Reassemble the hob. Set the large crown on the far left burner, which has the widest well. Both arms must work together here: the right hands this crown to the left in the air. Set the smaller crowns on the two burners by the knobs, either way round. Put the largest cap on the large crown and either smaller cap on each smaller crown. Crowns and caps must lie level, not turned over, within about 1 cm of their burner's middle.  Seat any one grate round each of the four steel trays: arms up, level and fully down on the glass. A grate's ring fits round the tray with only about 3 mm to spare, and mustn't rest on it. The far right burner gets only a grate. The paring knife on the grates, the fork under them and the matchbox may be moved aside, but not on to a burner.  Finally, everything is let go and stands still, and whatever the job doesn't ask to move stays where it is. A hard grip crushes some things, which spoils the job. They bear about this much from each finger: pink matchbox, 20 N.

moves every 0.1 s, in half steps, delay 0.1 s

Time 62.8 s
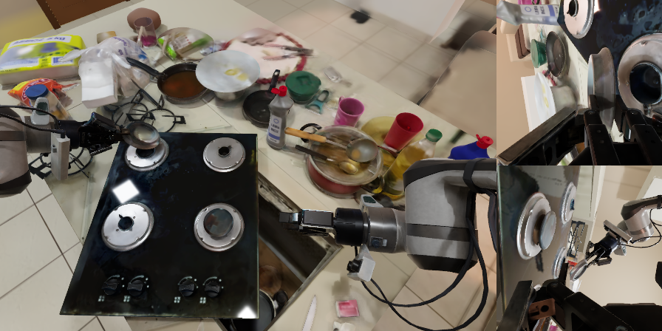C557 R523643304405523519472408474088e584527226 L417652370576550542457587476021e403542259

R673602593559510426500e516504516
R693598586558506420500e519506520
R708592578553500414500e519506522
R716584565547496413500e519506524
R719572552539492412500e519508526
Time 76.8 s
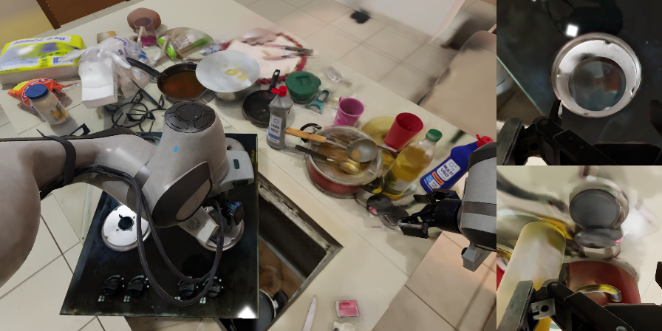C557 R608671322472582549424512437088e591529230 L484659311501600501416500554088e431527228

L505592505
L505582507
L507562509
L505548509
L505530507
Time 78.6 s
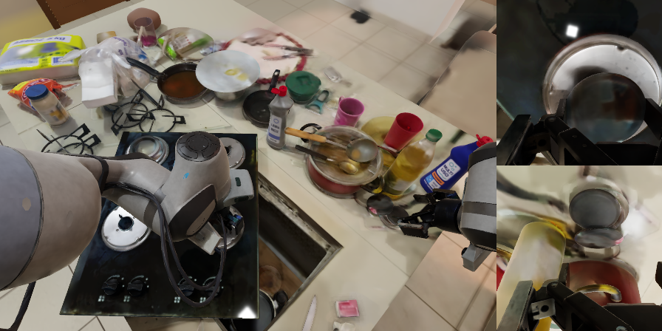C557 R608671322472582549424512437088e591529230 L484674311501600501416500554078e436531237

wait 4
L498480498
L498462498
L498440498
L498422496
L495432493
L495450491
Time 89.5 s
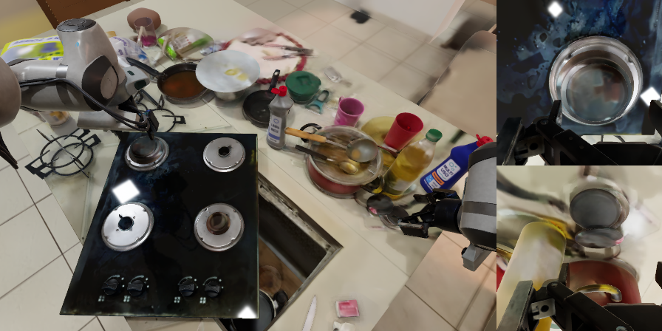C557 R608671323472582549424512437088e591529230 L420661372499600500400499497088e418544264

L261480571500414500500e416556551
L301488564498430498500e426554550
L266496560498420498500e409574560
L246502547498408498500e399588559
L226502531498398500500e386598555
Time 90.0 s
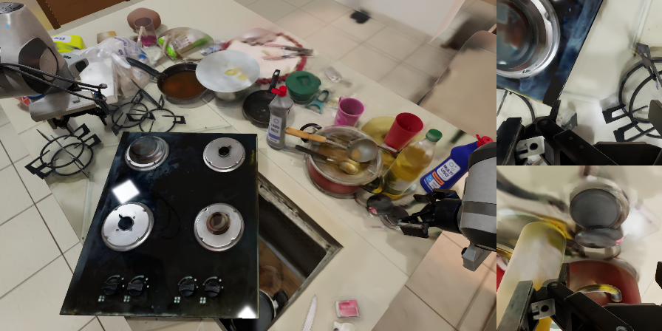C557 R608671323472582549424512437088e591529230 L378655377498600499415498448088e406549268

L296506526498426498500e411582544
L322508515500438498500e418578535
L383508515500454498500e441566528
L436508520500470498500e463550523
L473508524499486496500
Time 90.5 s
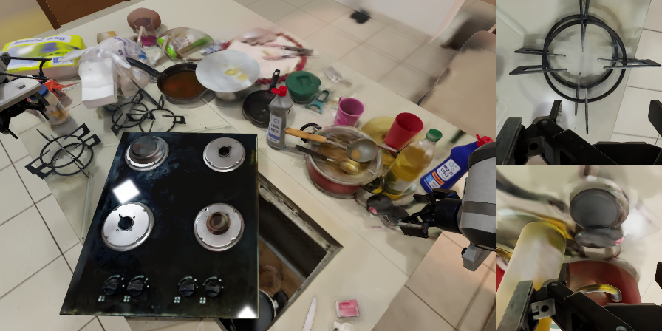C557 R608671323472582549424512437088e591529230 L342654375498600498444497417088e394558271

L495508525499494496500
L501510522
L501510520
L498510518
L498508516
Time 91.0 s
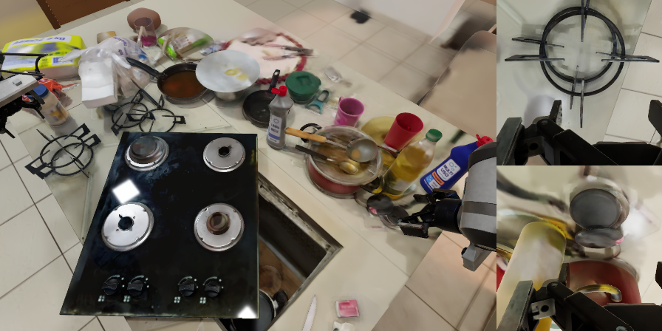C557 R608671323472582549424512437088e591529230 L342655377498600497446496416088e392560273

L496504515
L495500509
L495496505
L498494500
L502494498
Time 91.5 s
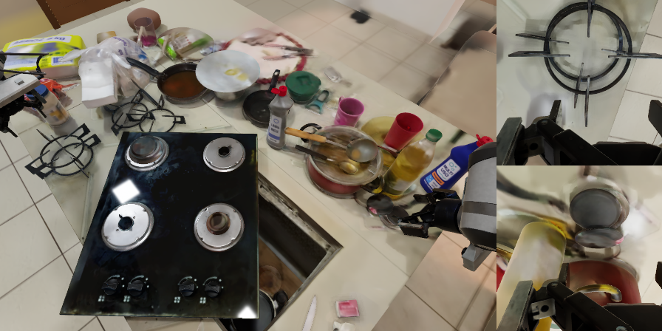C557 R608671323472582549424512437088e591529230 L341656379499600497446497416088e391563274

L504496498
L503498496
L503500496
L501500496
L501500496
L501500496
L501500496
L501500496
R497508508496508499500 L501500496
R492516517494516497500 L501500496
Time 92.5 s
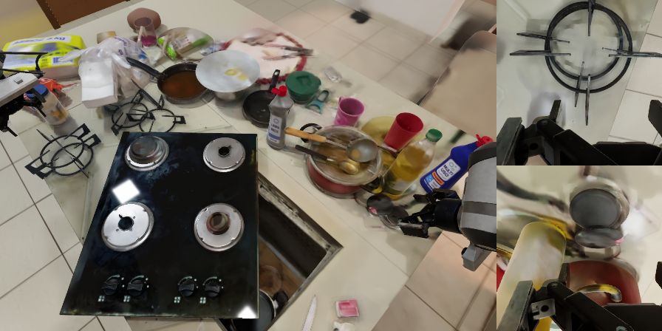C557 R608671322473583549424512437088e591529231 L341656379499600497446498416088e391563274

R484530530488530498500 L501500496
R475540542482538498500 L501500496
R472560550482534498500 L501498496
R471576556486526500500 L501498496
R480574549492518501500 L502496498
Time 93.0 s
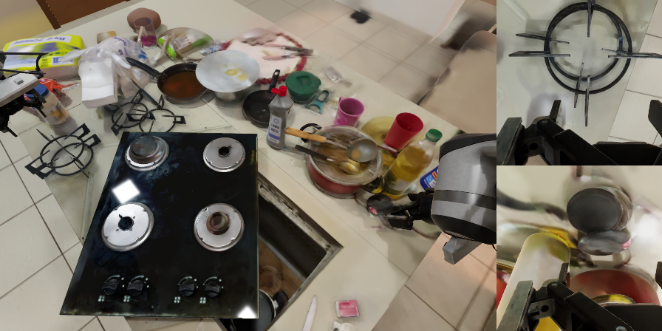C557 R605677328483587546414510450088e590532239 L341656379500600497446497416088e391563274

R491574543494512501500
R499568540498506498500
R500552534
R500538530
R500520518
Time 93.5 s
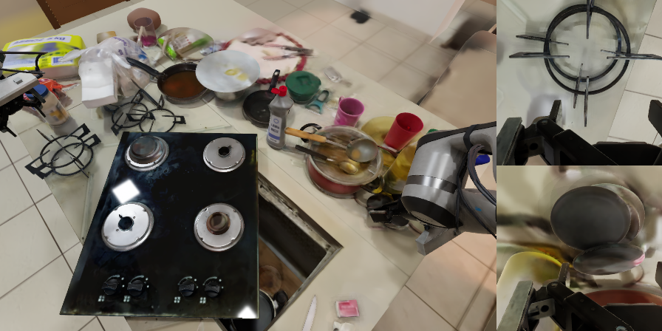C557 R603690334484588544412507453088e591539252 L342655378500600497446497416088e391562274

R501506510
R503498506
R502494504
R504492503
R504492503
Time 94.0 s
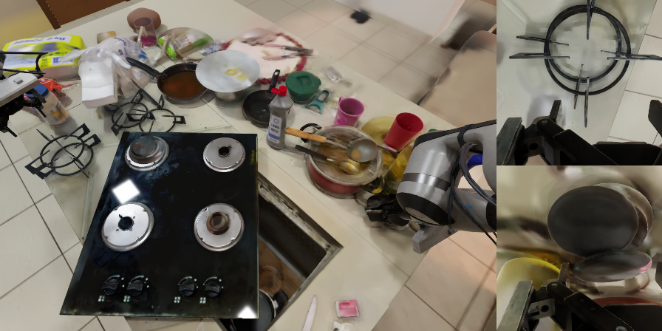C557 R602692335484588544412507453088e591541255 L342655378500600497446497416088e391562274

R504492503
R502494502
R500494502502500500476
R498494500500500500476
R500496500500500500476
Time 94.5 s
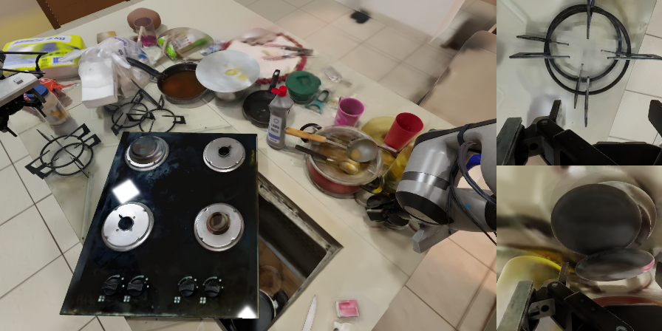C557 R603691335485588545412509454074e590541255 L342655378500600497446497416088e391562274

R500496498500502500490
R500496498500500500490
R500496498500500500490
R498496498
R498496498
R498496498
R498496498
R500486498
R500478498
R499466492
R500460484
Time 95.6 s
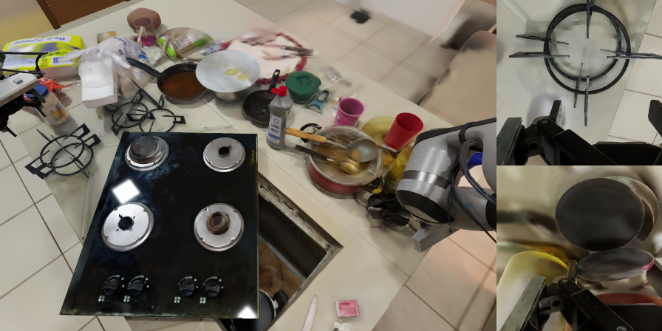C557 R604689336486588546412510454074e590540253 L341655378499600497446497416088e391562274

R501444447
R503430413
R501416381
R500406359
R496410361
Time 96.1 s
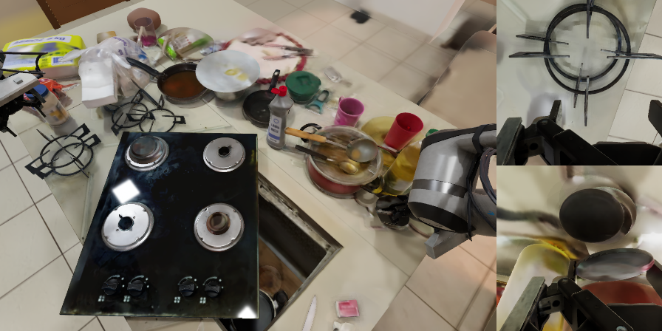C557 R605679325487589544412510454074e588533240 L341655378499600497446497416088e391562274

R493418370
R490444409
R489468443501498506490
R490486471501498506490
R492500487499498506490
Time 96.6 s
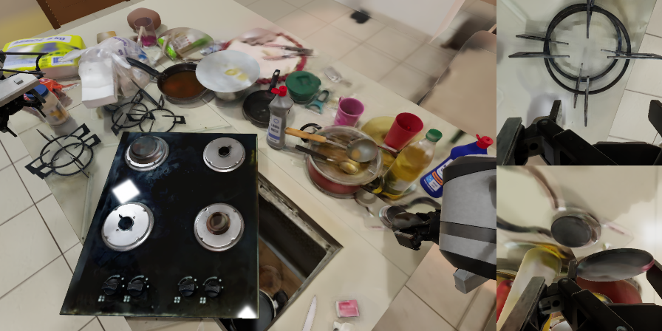C557 R605668310487588546411511455074e586526218 L341656378499600497446497416088e391562274

R495504495497498504490
R496504497
R498504498
R498502498
hold
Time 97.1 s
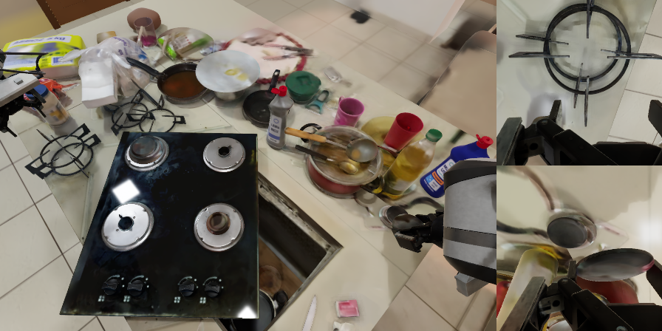C557 R604668309485588545412509454074e585526217 L341656378499600497446497416088e391562274

hold
hold
hold
R474498517502492502490e499502508
R399496559505472507490e494504531
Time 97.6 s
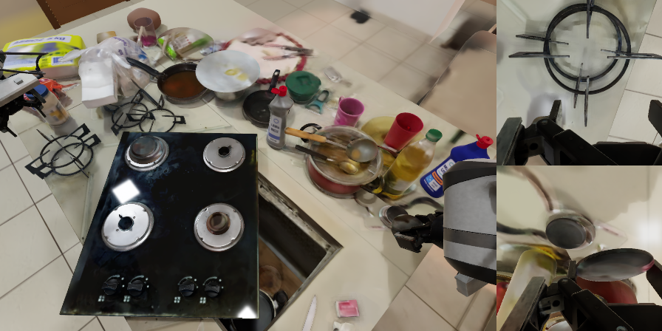C557 R604668309485588545412508454074e585526218 L341656378499600497446497416088e391562274

R282490607508444515490e482512561
R307492598507450511490e484510561
R213498606508432515490e471520590
R294510573503452510490e480518581
R191508558505432520490e461528602
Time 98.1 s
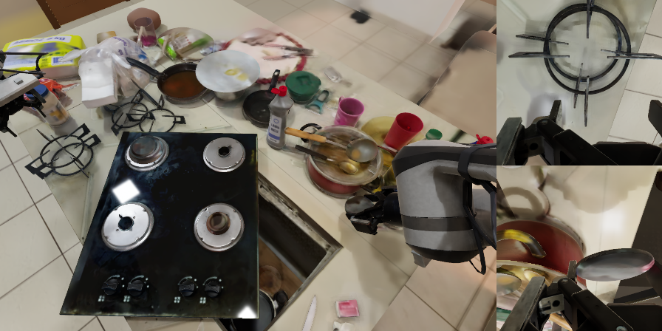C557 R563664322461583540432503427074e580527222 L341656378499600497446497416088e391562274

R273512541502450514490e469524585
R179506509503432522490e443534592
R273512505502452514490e455530572
R212506469501440520490e435536575
R208504439501438522490e428540570
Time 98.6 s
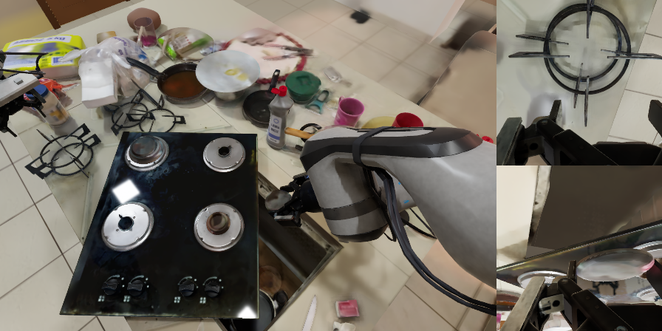C557 R512662320439577521464496407074e573530232 L341656378499600497446497416088e391562274

R278506454500452518490e443534556
R334510463504466512490e452530549
R416514493503482506490e471524538
R463514511504490503490
R485512522504496503490
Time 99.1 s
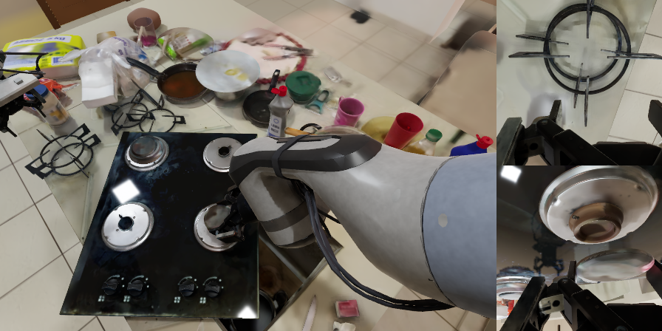C557 R481661310431572504486493401074e566533237 L341656378499600497446497416088e391562274

R491512521
R493510521
R493510521
R492510519
R492510515
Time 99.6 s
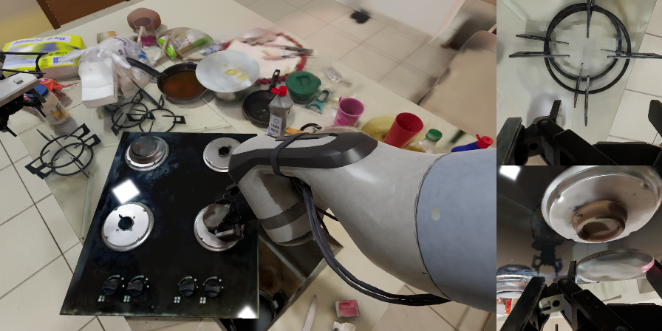C557 R481662311430571505488494401074e566534238 L341655378499600497446497416088e391562274

R493506509
R494502503
R496496499
R498494496
R497494494
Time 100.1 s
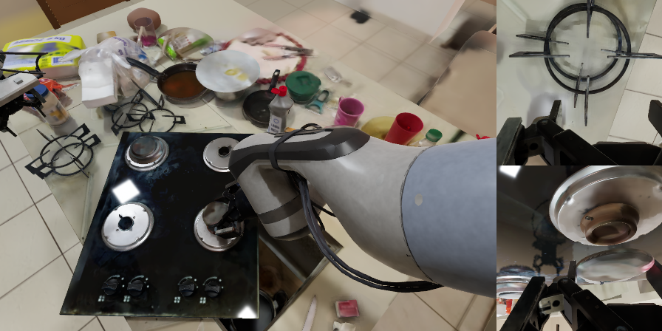C557 R480663313430571505488494401074e565535241 L341655378499600497446497416088e391562274

R499494494
R501494496
R504494498
R504494499
R506494499
